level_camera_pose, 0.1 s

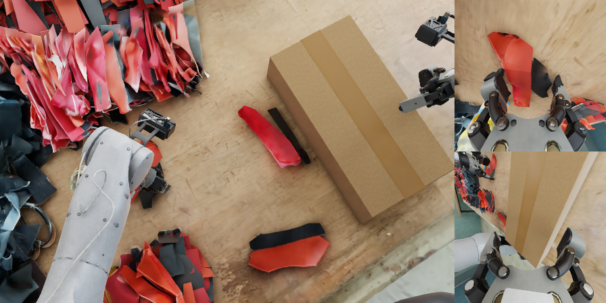R 343 959 360, -70 71 -7, 55 60 59, 119. L -169 1110 238, 5 100 9, 87 0 -48, 87. Camera 1119, 0 97 26, 100 0 0
R586740340430571493555560559119 L458777309505600509587500452087

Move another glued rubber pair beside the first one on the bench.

R586740340430571493555560559121 L458777309504600508588500452065
